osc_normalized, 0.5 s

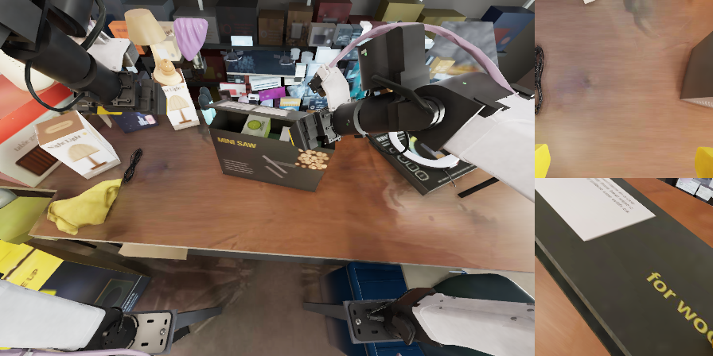R 382 -125 274, 62 43 -66, 55 -83 -2, 93. L 397 250 311, 51 1 -86, -1 -100 -2, 80. Camera 52 -4 562, 55 -4 -84, -4 -100 2

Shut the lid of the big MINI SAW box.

[-0.062, 0.051, -0.198, -0.085, 0.157, -0.106, -1.00, 0.000, 0.000, 0.000, 0.000, 0.000, 0.000, -0.72]
